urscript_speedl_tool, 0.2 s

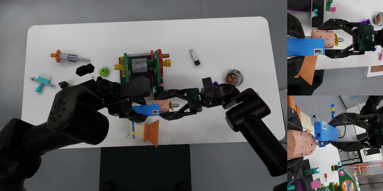R 48 741 79, -96 24 -14, -8 25 96, 55. L -4 686 61, 52 84 -12, 7 -18 -98, 38. Camera 867, -1 99 17, 100 1 0

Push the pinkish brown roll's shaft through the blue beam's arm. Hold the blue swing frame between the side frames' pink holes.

speedl(in_tool([0.005, -0.002, 0.028, 0.00, 0.00, 0.00]), a=5) # right
rq_move(143) # right
speedl(in_tool([0.000, 0.000, 0.000, 0.00, 0.00, 0.00]), a=5) # left
rq_move(189) # left
